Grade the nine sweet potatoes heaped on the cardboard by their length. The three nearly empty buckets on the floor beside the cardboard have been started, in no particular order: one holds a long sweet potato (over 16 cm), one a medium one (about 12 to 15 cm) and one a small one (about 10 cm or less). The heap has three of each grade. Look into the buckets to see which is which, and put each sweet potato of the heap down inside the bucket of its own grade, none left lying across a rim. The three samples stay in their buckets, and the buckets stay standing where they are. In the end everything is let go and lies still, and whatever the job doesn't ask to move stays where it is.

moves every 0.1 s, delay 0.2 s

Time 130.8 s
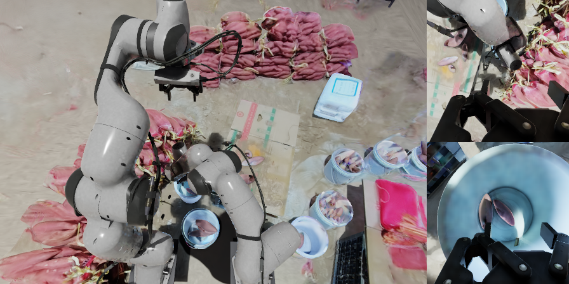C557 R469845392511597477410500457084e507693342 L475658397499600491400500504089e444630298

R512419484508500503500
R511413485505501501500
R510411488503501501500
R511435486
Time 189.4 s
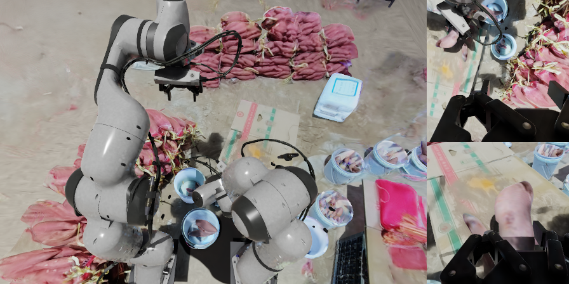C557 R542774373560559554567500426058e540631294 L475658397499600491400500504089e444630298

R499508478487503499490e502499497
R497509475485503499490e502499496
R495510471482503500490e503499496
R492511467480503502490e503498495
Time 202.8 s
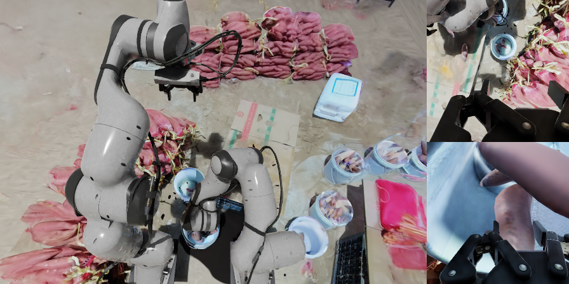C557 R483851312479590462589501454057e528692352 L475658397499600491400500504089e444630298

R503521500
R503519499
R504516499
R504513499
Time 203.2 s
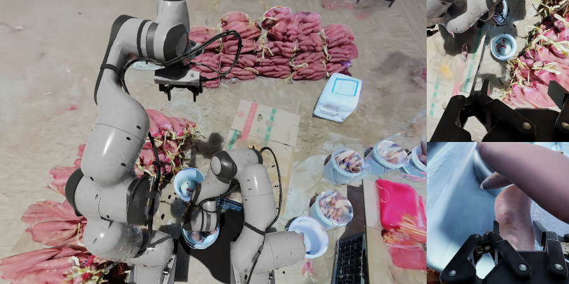C557 R483853312479590462588501453057e528695353 L475658397499600491400500504089e444630298

R505512499
R505511499501498498490
R505511499501498498490
R504510499
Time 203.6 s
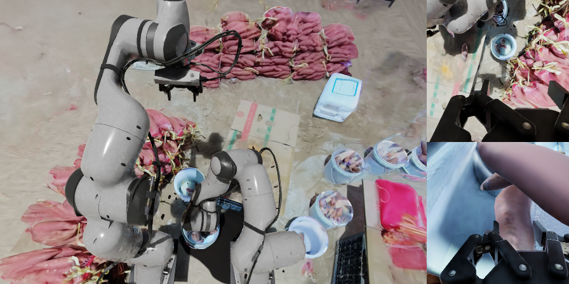C557 R483854312479590462588501453057e528696353 L475658397499600491400500504089e444630298

R502508499
R500500500500500500490
R500500500
hold
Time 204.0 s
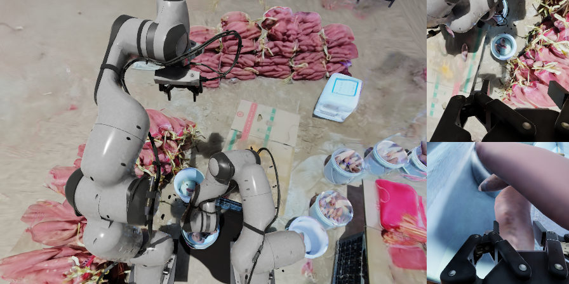C557 R483855311480590462589500454057e527697353 L475658397499600491400500504089e444630298

hold
R500500500500500500522
R500500501500501500522
R500496501500501500522
R500492500500501500515
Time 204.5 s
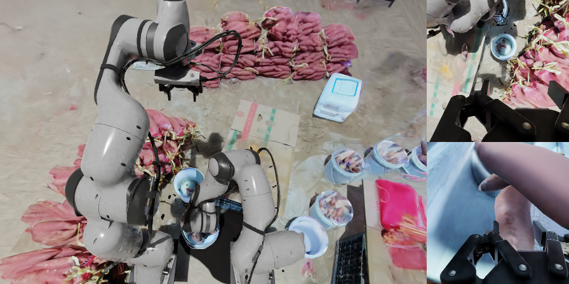C557 R483855311480591462589500454061e526697353 L475658397499600491400500504089e444630298

R501479499500501499505
R501467499
R502445499500500499486
R504426498499500499486
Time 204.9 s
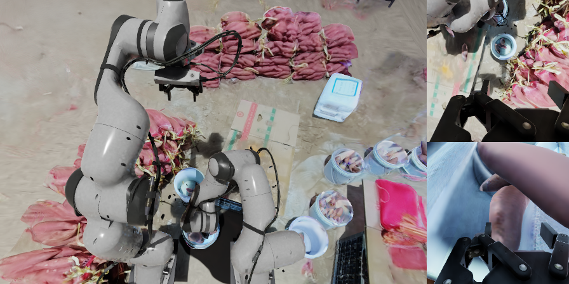C557 R482854312480591463589501454079e526693352 L475658397499600491400500504089e444630298

R507413498506500495489
R511429496505500495500
R515427495511500491500
R516426496516500488500
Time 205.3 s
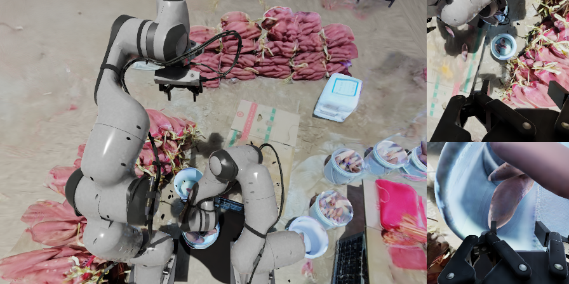C557 R479840313480592466588503453065e526681348 L475658397499600491400500504089e444630298

R514419497521500486500
R511411498519499488500
R509427499514499492500
R510425501508500496500
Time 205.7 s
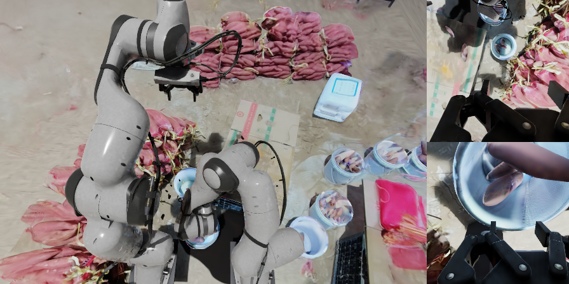C557 R481821312490598481589500454066e519657328 L475658397499600491400500504089e444630298

R515447504503502497500
R518465506501503498500
R516480504500503498500
R513490499
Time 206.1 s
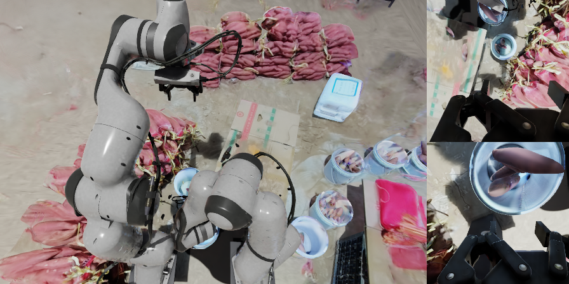C557 R480806312492599488590502456066e519641305 L475658397499600491400500504089e444630298

R510495497498502498500
R508496497
R506496498
R503495499
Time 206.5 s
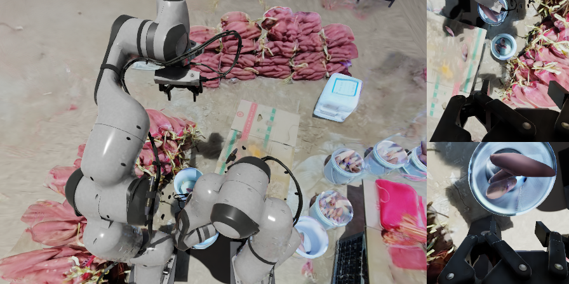C557 R483803312493599488589500454066e522637300 L475658397499600491400500504089e444630298

R501496499
R500497499
hold
hold
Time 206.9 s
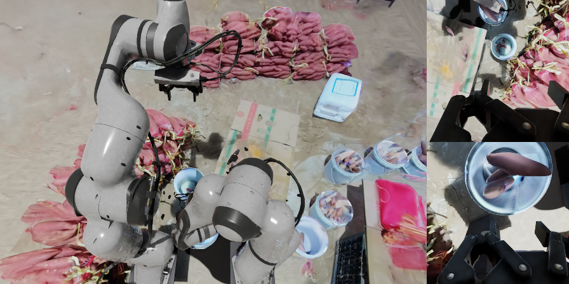C557 R483802312494599487589500454066e523637299 L475658397499600491400500504089e444630298

hold
R500502500
R500502500
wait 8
R499501501
R499501502
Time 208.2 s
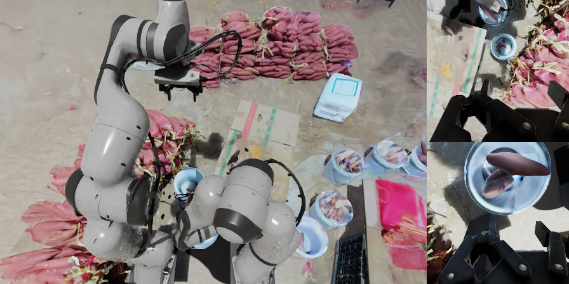C557 R484802312494599487589499454066e524636298 L475658397499600491400500504089e444630298

R498500502
R498500503
R499500504e500500502
R500499508501504500500e502500503
R502499513500508500500e504500504
R505498520500513499500e506499505
R508497527500517499500e509498505
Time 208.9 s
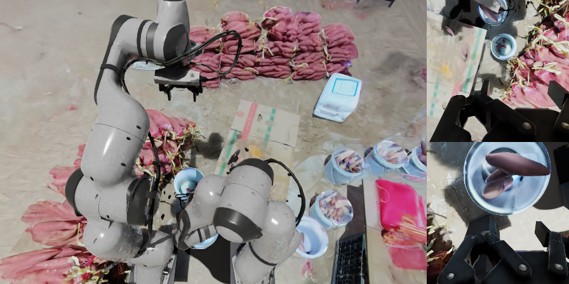C557 R484802312494599487588499452066e524636299 L475658397499600491400500504089e444630298

R511495532500521498500e512498505
R515493537499525497500e515496505
R520492540499529497500e518495503
R526490543498532496500e521494501
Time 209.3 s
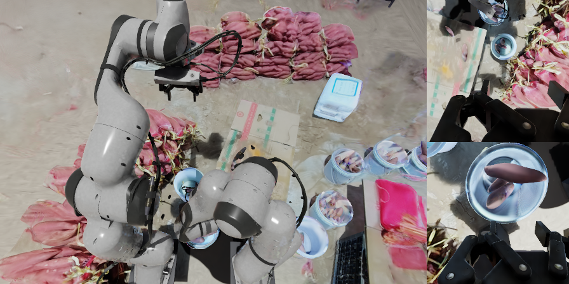C557 R486802320493599489577498436066e526636301 L475658397499600491400500504089e444630298

R531487544498535496500e523493499
R536485545498537495500e526492496
R542484544498539494500e527491493
R548483543498541494500e527491491
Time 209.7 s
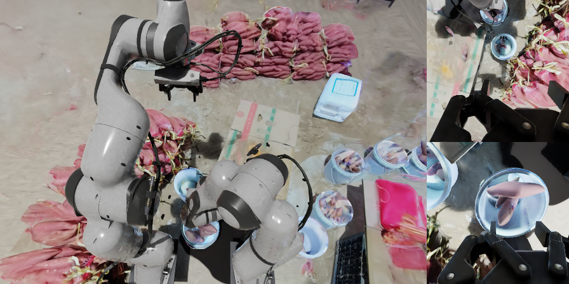C557 R494801333492599491551496414066e530636304 L475658397499600491400500504089e444630298

R553482541498542494500e526491490
R557482537498542493500e526491488
R560482534499542493500e525491487
R563482529499542492500e524492486
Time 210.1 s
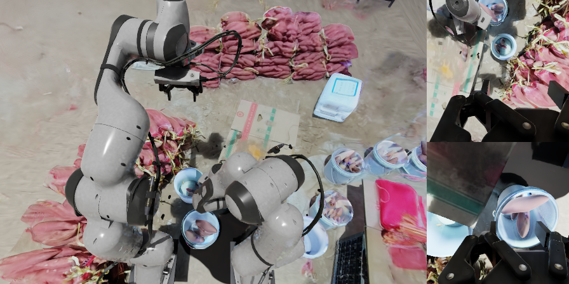C557 R511798349494600492505493400066e538635305 L475658397499600491400500505089e444630298

R564482524499541492500e523492484
R564482519499540492500e521492483
R563482515499538492500e519493482
R561482510499535493500e517493482
